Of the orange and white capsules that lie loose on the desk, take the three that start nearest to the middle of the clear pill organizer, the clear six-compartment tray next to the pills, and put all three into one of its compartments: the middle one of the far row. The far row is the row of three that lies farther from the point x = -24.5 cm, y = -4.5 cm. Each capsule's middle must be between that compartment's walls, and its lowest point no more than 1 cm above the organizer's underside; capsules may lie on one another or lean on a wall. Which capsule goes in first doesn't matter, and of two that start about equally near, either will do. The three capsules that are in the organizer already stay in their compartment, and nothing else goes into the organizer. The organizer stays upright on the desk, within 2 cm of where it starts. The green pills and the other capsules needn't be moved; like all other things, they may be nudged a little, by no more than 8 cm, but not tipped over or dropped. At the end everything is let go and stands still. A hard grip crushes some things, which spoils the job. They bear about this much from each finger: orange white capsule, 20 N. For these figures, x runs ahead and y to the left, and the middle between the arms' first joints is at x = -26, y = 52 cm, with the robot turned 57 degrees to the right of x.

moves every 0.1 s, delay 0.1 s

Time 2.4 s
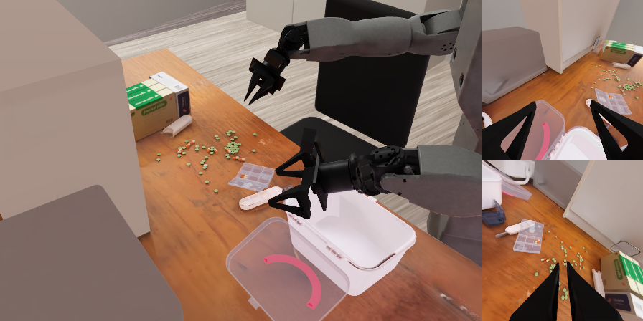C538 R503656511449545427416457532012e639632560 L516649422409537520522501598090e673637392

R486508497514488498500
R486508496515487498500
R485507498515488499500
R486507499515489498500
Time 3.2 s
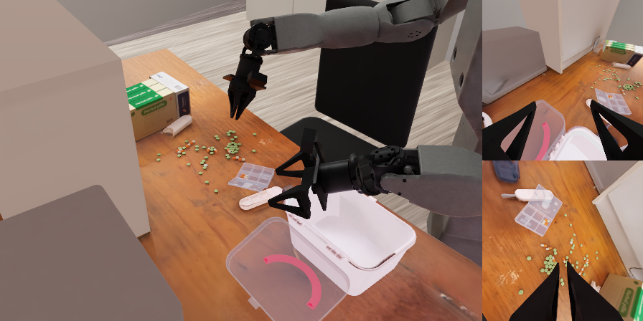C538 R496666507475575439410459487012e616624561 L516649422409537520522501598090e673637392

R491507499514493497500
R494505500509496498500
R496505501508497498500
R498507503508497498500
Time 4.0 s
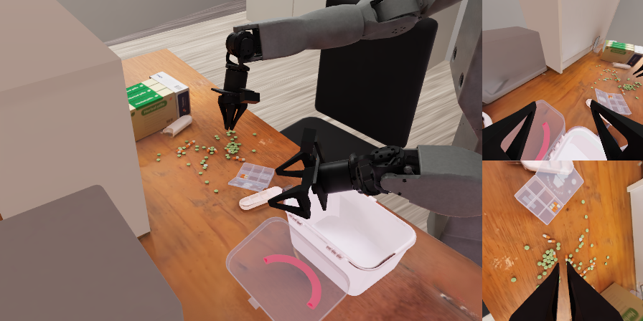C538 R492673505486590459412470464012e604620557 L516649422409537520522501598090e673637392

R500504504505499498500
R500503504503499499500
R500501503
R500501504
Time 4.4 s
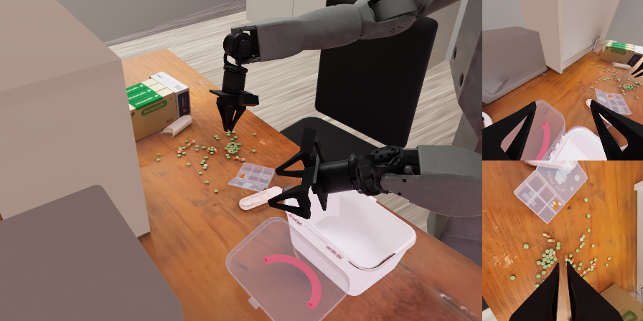C538 R492673505488592463412473462012e603619557 L516649422409537520522501598090e673637392

R501501503
R501500503
R501500503
hold
hold
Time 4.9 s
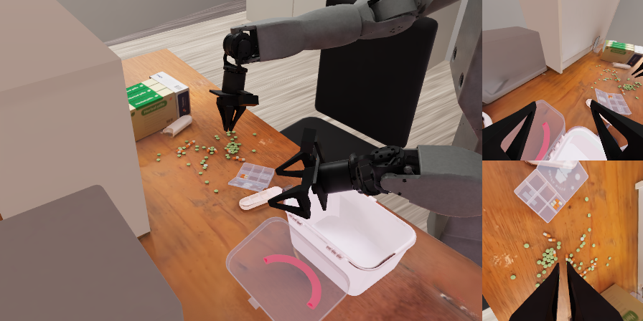C538 R492674506488592463412473461012e602619557 L516649422409537520522501598090e673637392

hold
R500501500504500498500
R500501500508499497500
R498505501513497496500
R497507499515496496500
R497514497516497496500
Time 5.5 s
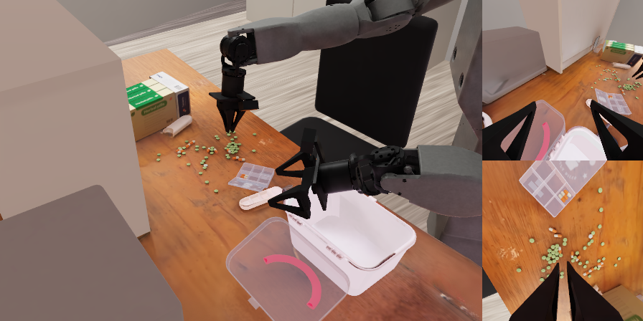C538 R493676508494597477412484456012e599618555 L516649422409537520522501598090e673637392

R498516497514497497500
R499514498510498498500
R499512499507499499500
R498511500506499499500
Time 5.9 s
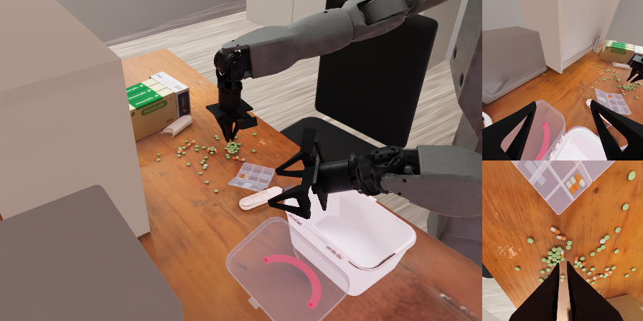C538 R493682506498600494413496450012e594616550 L516649422409537520522501598090e673637392

R499509501505499499500
R499507500
R499507498e496496500
R499508499e496497501
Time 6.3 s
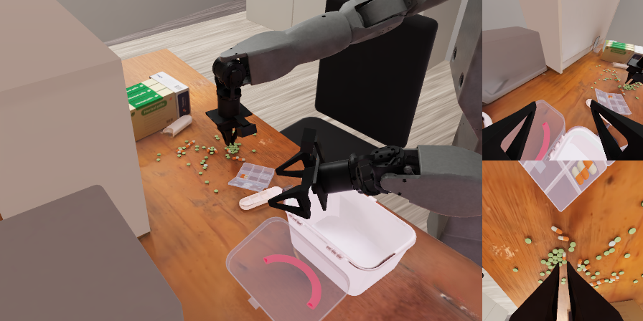C538 R493687507500600500414500449012e592616548 L516649422409537520522501598090e673637392

R499504501
R499503501
R499504500
R499503500
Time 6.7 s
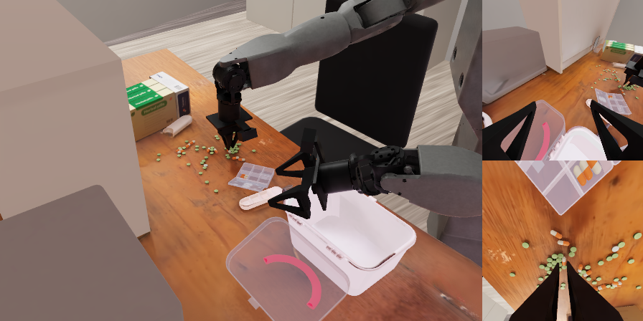C538 R493688507500600500414500449012e592616548 L516649422409537520522501598090e673637392

hold
hold
hold
R500502498
R500503497
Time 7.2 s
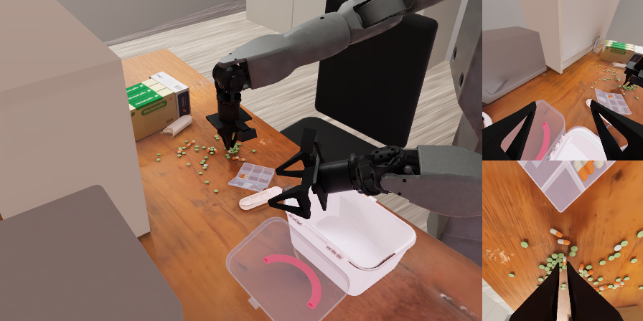C538 R493689507500600500414500449012e592616548 L516649422409537520522501598090e673637392

R500503497
R500503498
R500503499
R500503500
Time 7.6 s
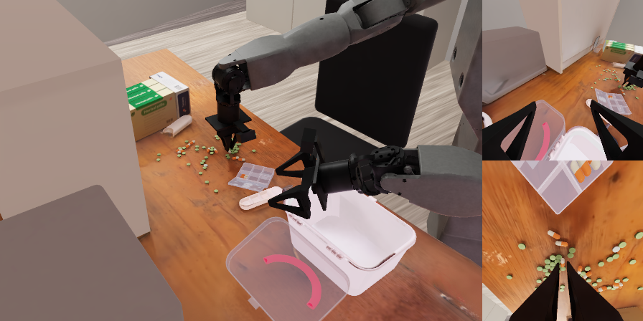C538 R492689507500600500414500449012e591616547 L516649422409537520522501598090e673637392

R500505500
R500506500
R501504499
hold
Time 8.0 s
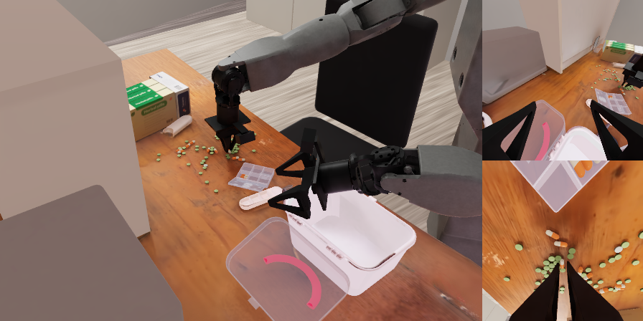C538 R492691507499600500414499450012e591616547 L516649422409537520522501598090e673637392

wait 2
R501502500
R501503499
R500503499500500500495
R501503499500500500495
R501503500
R502503501
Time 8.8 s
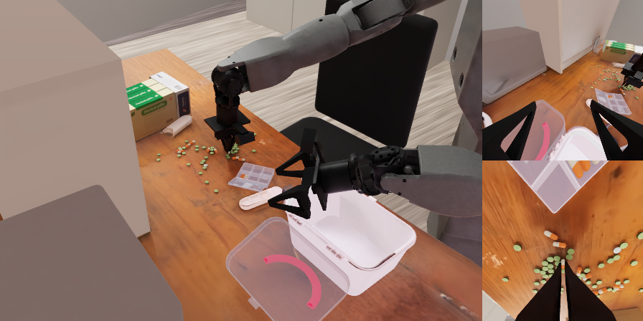C538 R492691507499600500414499450005e591616547 L516649422409537520522501598090e673637392

R502503501
R502503501
R501498502
R500493502
R499486501
R498480502
R497484502
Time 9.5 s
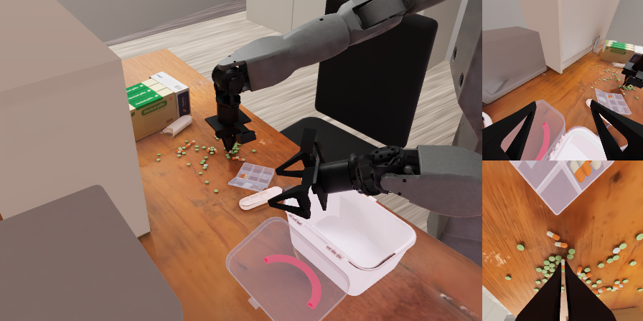C538 R493689506500600500414500449005e591616547 L516649422409537520522501598090e673637392

R496491502
R497494502
R497495501
R497495501
R497495501
R497495501
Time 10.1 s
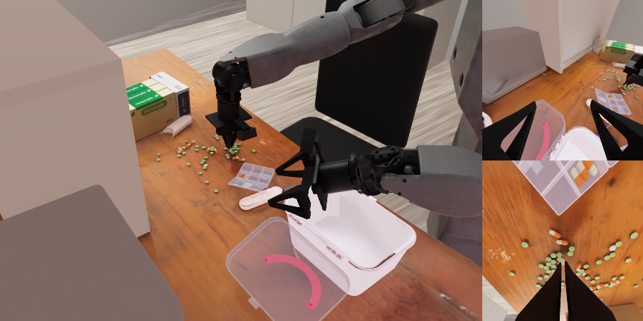C538 R492687506500600500414500449005e591615548 L516649422409537520522501598090e673637392

R498497502
hold
hold
hold
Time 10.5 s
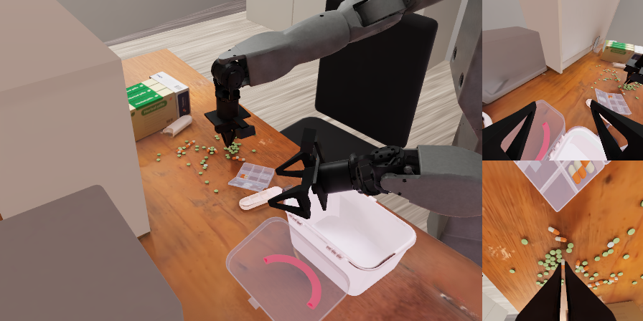C538 R492686507499600500414499449005e591615548 L516649422409537520522501598090e673637392

hold
R504498492500496500500
R507495485500491500500
R512494475499485500500
R516495470500481499500
R517495467500480500500
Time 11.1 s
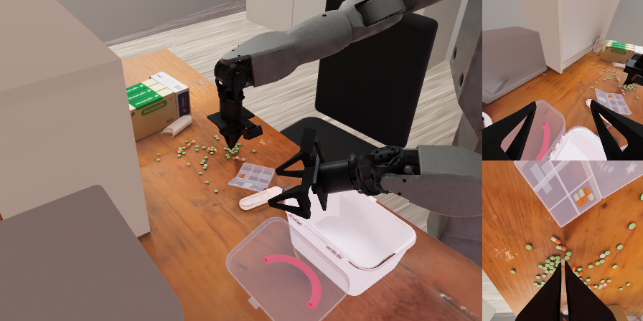C538 R496684499500600499424499435005e592615549 L516649422409537520522501598090e673637392

R517496468500480500500
R516496468500480500500
R515497469500480500500e495496500
R508498480500488501500e495495501
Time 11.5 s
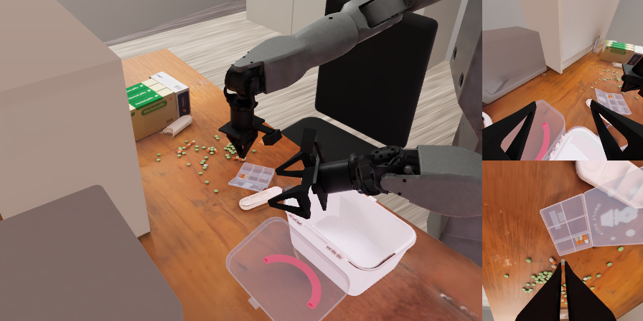C538 R504683487501600500445501417005e591615548 L516649422409537520522501598090e673637392

R505497482500490501500
R506498482500488501500
R509500481500487500500
R507500485500492500500
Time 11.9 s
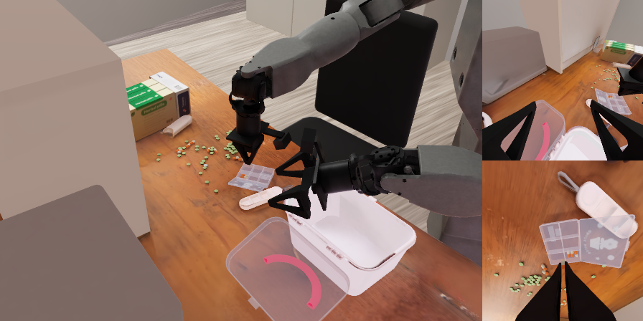C538 R506682482501600500456500410005e590614548 L516649422409537520522501598090e673637392

R505501487500494501500
R505502489500494501500
R505502489500494500500e495496500
R503504493500496500500e495495500
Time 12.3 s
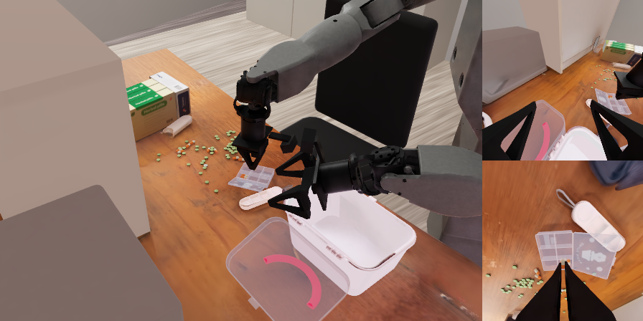C538 R508683477500600500464500407005e590614547 L516649422409537520522501598090e673637392

R499504497
R498505499
R499506500
R500506499
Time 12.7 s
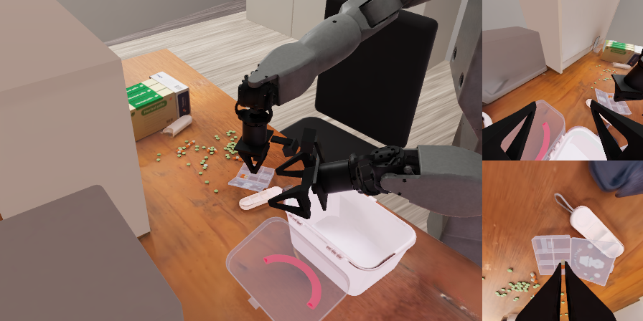C538 R508684476500600500466500406005e589614547 L516649422409537520522501598090e673637392

R501506498
R501505498
R501503498
R501502498
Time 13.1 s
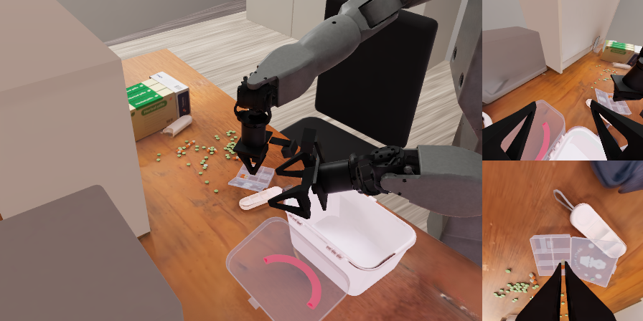C538 R508685476500600500466500406005e589614547 L516649422409537520522501598090e673637392

R501502499
R501502498
R501502498
R501502499
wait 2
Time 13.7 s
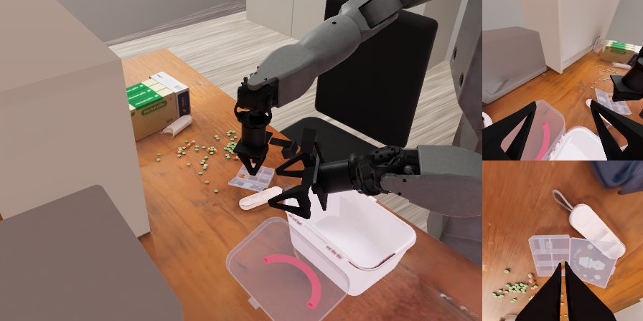C538 R508685476500600500466500406005e589614547 L516649422409537520522501598090e673637392

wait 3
R500503500
R501506499
R501505500
R501505499
R500506499
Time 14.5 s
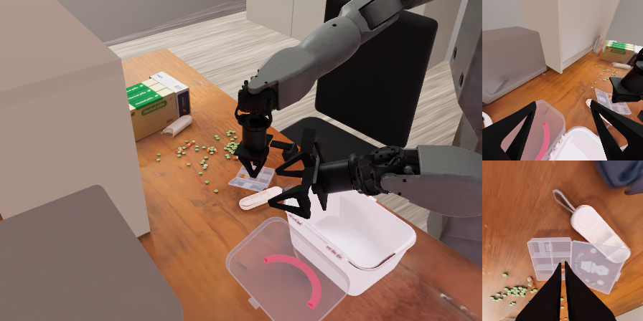C538 R508687476500600500466500406005e589614546 L516649422409537520522501598090e673637392

R500504499
R500503499
R500503499
R499502500500500500507
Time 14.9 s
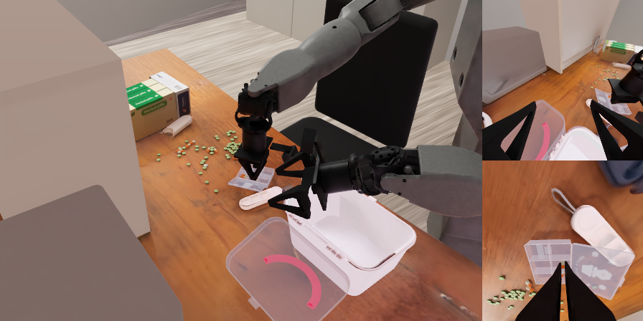C538 R508689476500600500466500406005e589615546 L516649422409537520522501598090e673637392

R500501500500500500507
R500500499500500500505
hold
hold
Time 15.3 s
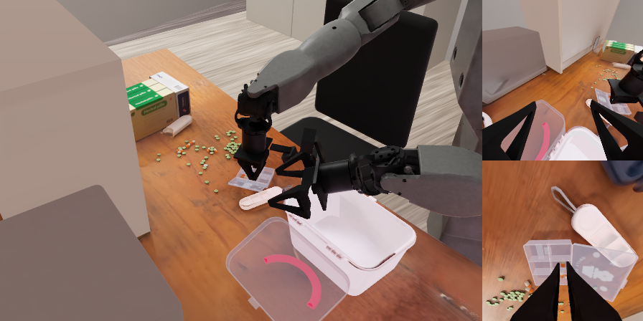C538 R508690476500600500467500406011e589615546 L516649422409537520522501598090e673637392

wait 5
R499492502
R498484503
R494484514499496500508
R490487526499492500508
R486491540501490501505
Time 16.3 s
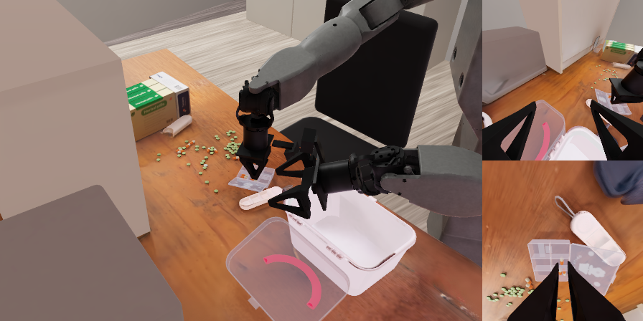C538 R509686476501600499472499404015e589614547 L516649422409537520522501598090e673637392

R487494541501490501500
R489496535501491501500
R492498527500494500500
R493500521500495500500
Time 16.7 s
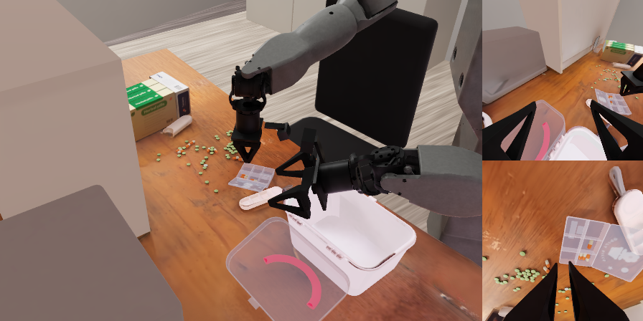C538 R505685490500600499485499401018e589609555 L516649422409537520522501598090e673637392

R494501517500495500500e492483513
R495501515501496500500e490481513
R492496514501497501500
R490493511
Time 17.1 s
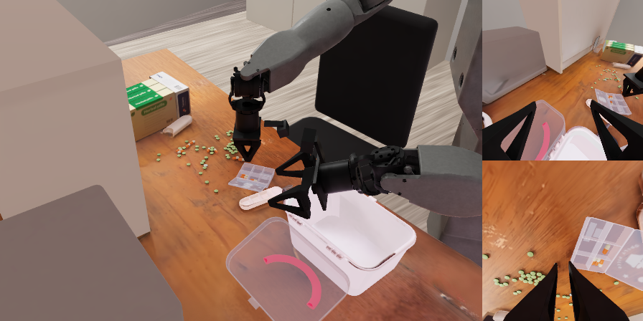C538 R504686495501600500493500400018e587604559 L516649422409537520522501598090e673637392

R496500506
R498504502e493489504
R500507501e491488503
R497502503
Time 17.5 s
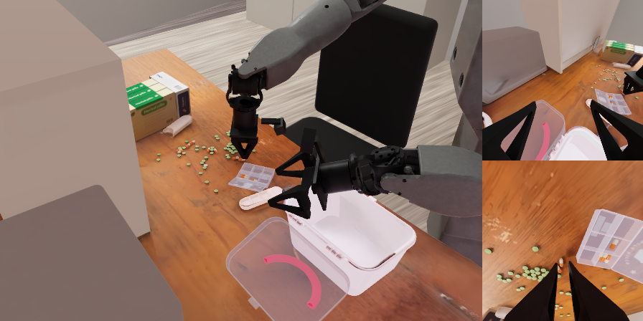C538 R504689496501600500494500400018e586602560 L516649422409537520522501598090e673637392

R491496502
R494498500
R498500500e495493501
R498499499e495493502
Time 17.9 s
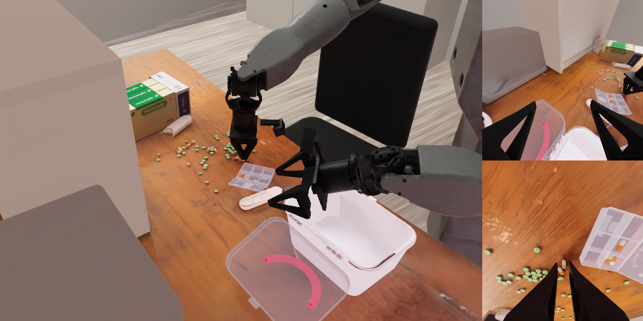C538 R503690497501600500493500400018e584600560 L516649422409537520522501598090e673637392

R497497501
R495495501
R496496500
R498497500
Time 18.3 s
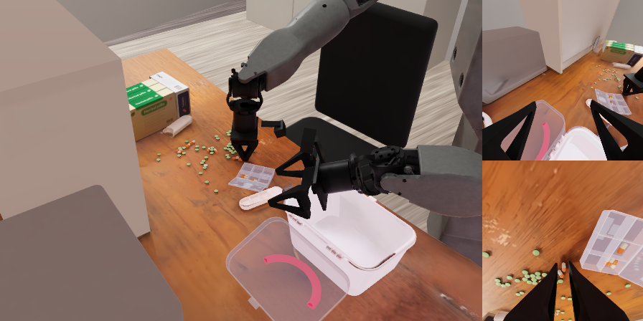C538 R503690497501600500493500400018e584599560 L516649422409537520522501598090e673637392

R498498500
R499499500
hold
hold
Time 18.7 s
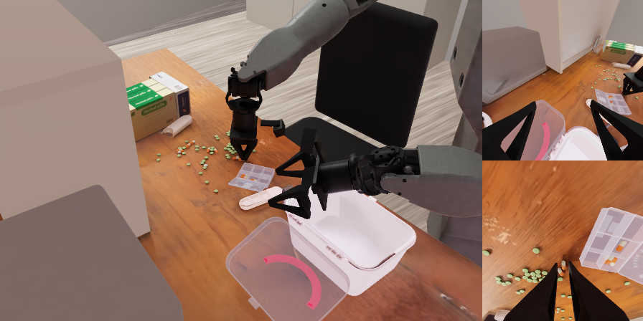C538 R503689497500600500493500400018e583599560 L516649422409537520522501598090e673637392

hold
R499501500
R498502499
R498503499
R499503498
R500503498
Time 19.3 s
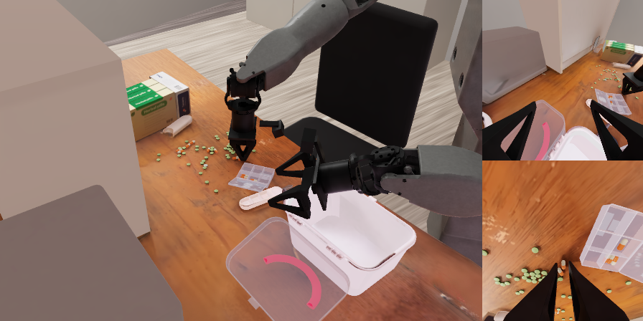C538 R502690497501600500492500400018e583599560 L516649422409537520522501598090e673637392

R501504500e497496500
R501505501e497497500
R500505501
R499503500
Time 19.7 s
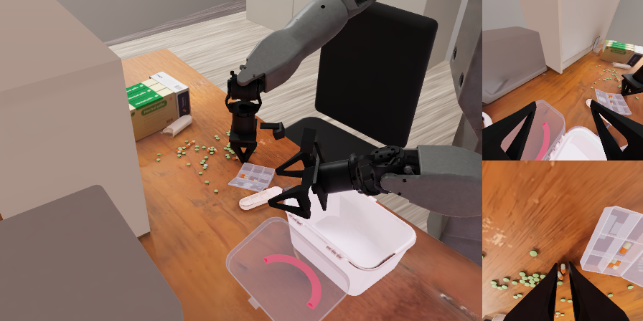C538 R502691497501600500493500400018e582599560 L516649422409537520522501598090e673637392

R500502499
hold
hold
R500501500500500500489
R500500500500500500489
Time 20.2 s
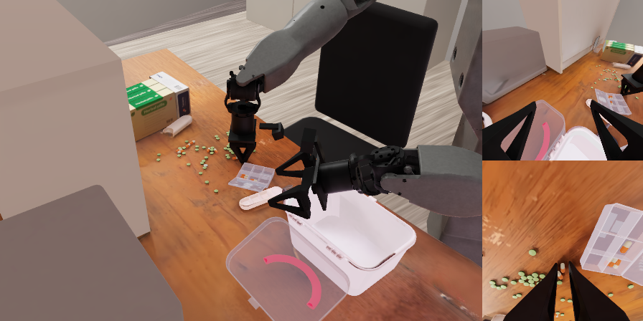C538 R502691497500600500493500400012e582599559 L516649422409537520522501598090e673637392

R500500499500500500495
hold
hold
hold
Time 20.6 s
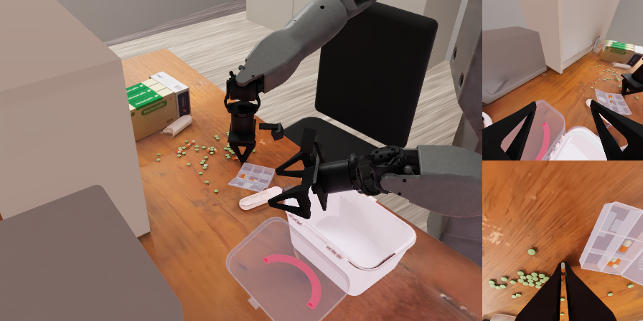C538 R502691497500600500493500400005e582599559 L516649422409537520522501598090e673637392

R500496502
R499491503
R499484503
R497477504
R496483504
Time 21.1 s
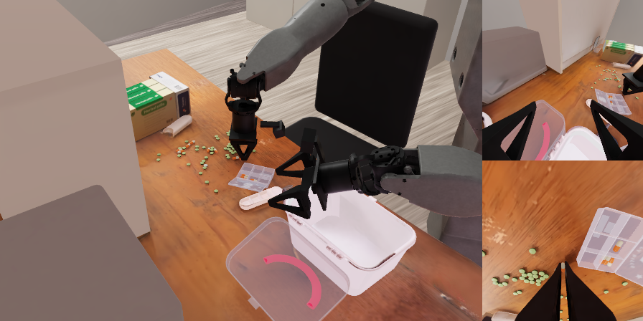C538 R502688496501600500493500400005e582598560 L516649422409537520522501598090e673637392

R496492503
hold
hold
R502501501
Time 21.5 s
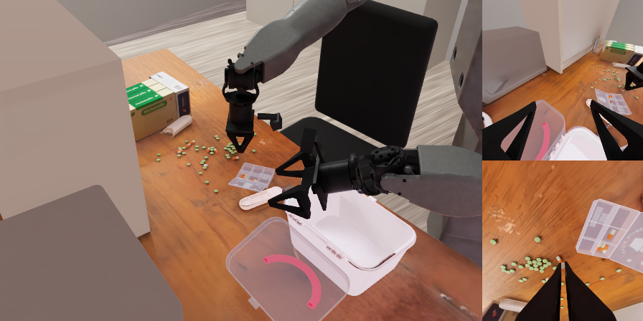C538 R500684497499600499493499400005e582596561 L516649422409537520522501598090e673637392

R501501501
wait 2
R506497489500504500500
R510492477500508500500
R513493465499510500500
R512494462498510500500
R511496465498509500500
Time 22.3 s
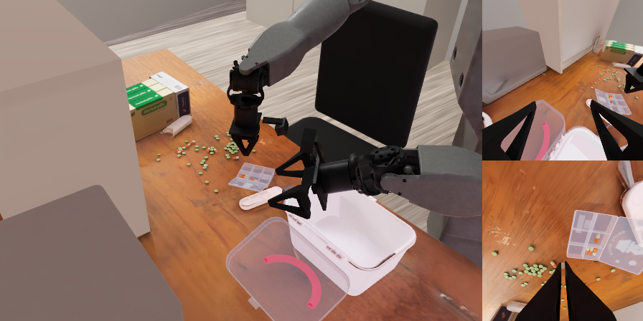C538 R504682490500600500480500402005e582598560 L516649422409537520522501598090e673637392

R509498474499507500500
R507500480500505500500
R505501484500505500500
R504501486499504500500
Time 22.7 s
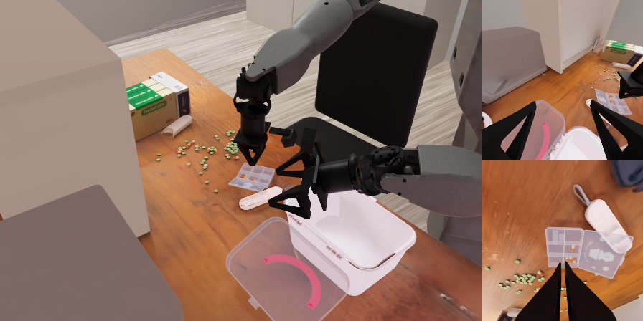C538 R508682480500600500470500405005e581601556 L516649422409537520522501598090e673637392

R503501487499503500500
R501502492
R500504496
R499506498
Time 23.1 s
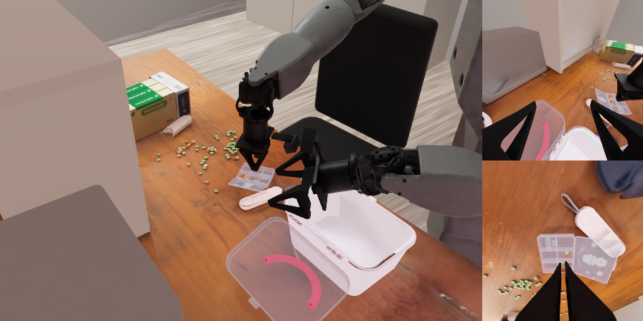C538 R509683477501600499468500405005e582602554 L516649422409537520522501598090e673637392

R499506500
R499504499
R499504498
R499503498
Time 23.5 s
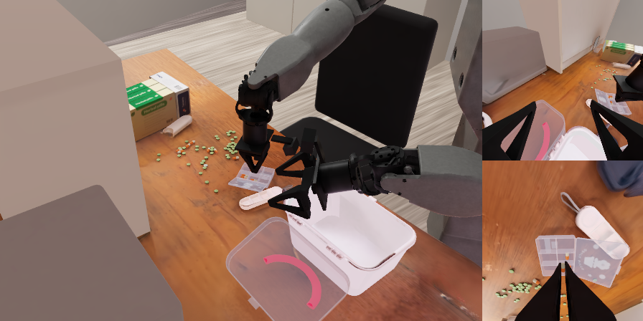C538 R509685478501600499467499406005e582603553 L516649422409537520522501598090e673637392

hold
hold
hold
hold
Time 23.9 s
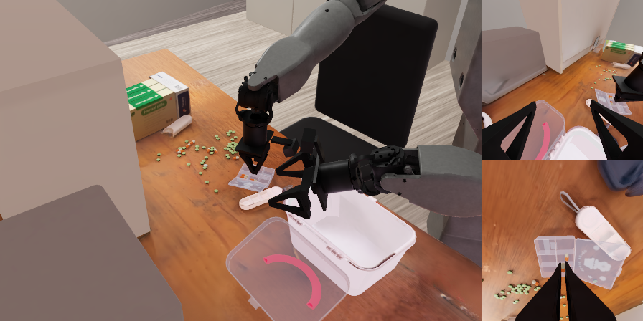C538 R509686477501600499467499406005e582603553 L516649422409537520522501598090e673637392

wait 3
R500503500
R501506499
R502507499
R502507499
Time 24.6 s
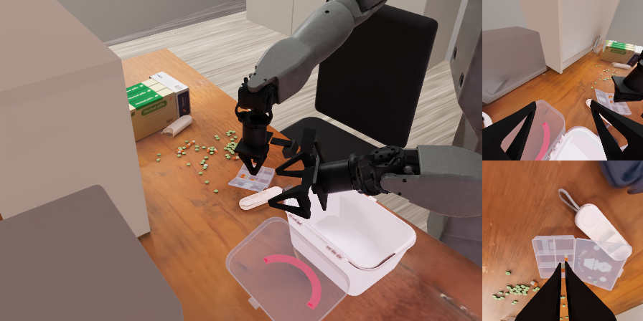C538 R509687477500600499467499406005e582603552 L516649422409537520522501598090e673637392

R501506500
R500505501
R500503500500500501507
R501501499500500500507
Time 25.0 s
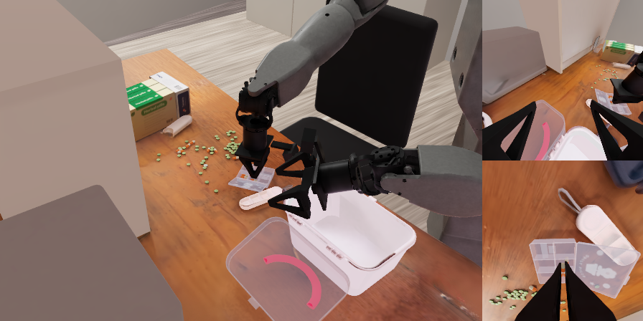C538 R509689477500600499467499406007e582604552 L516649422409537520522501598090e673637392

R501500500500500500505
hold
hold
hold
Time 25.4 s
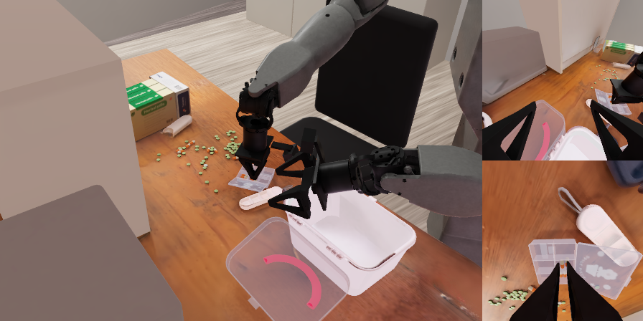C538 R509689477499600499467499406011e582604552 L516649422409537520522501598090e673637392

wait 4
R499493501
R498486503
R496487507500496500500
R491490513500492500500
R487492520501487500500
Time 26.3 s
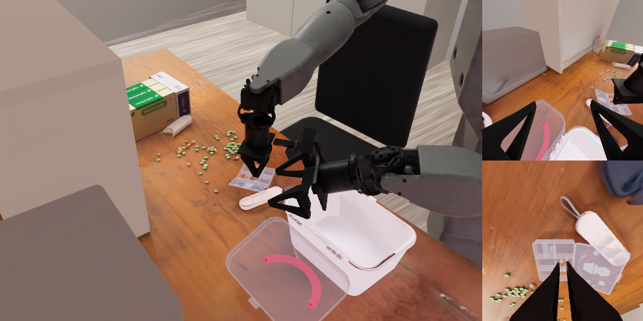C538 R510686477501600499471499404011e582603553 L516649422409537520522501598090e673637392

R485494524501484501500
R485495526501482501500
R485495526501482500500
R485496526501483500500
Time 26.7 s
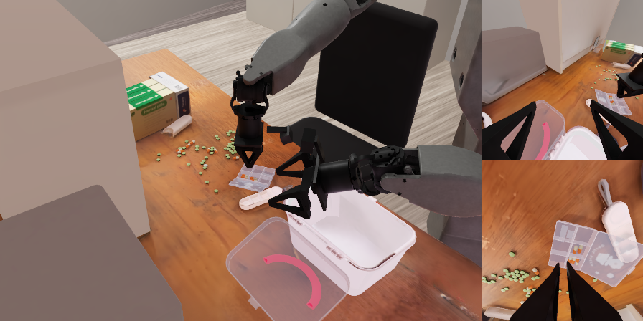C538 R505685486501600499498499400011e580598557 L516649422409537520522501598090e673637392

R485497525500483501500
R486499524500483501500
R489501523501486500500
R491501518501490500500
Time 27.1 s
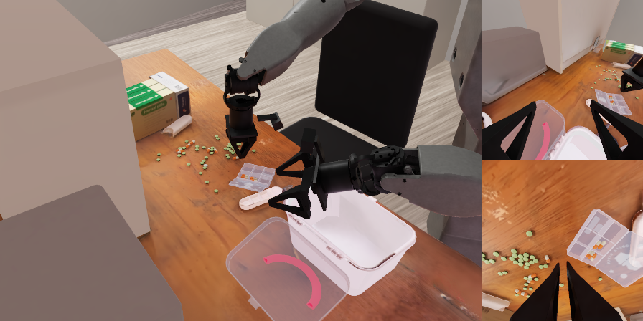C538 R501686494501600498522498402011e578592560 L516649422409537520522501598090e673637392

R488496515501491502500
R484491511501492504500
R489493506500495502500
R495500502
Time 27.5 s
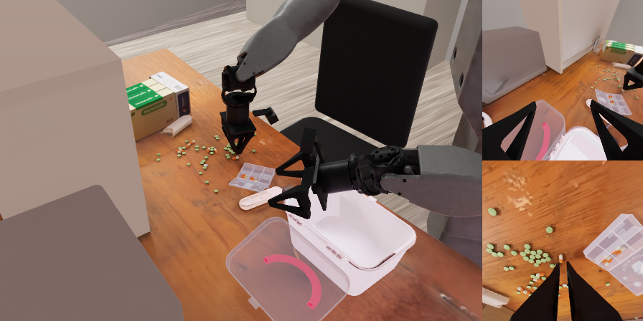C538 R498685499499600499531499405011e575585562 L516649422409537520522501598090e673637392

R498505501
R501508500
R502507499
R501506499
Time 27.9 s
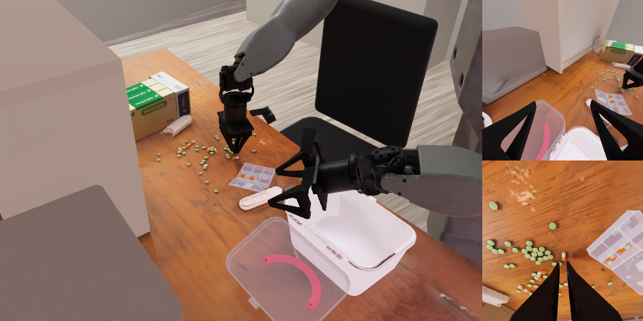C538 R497686499499600499532499405011e574584561 L516649422409537520522501598090e673637392

R500505500
R499503500
R500502500
hold
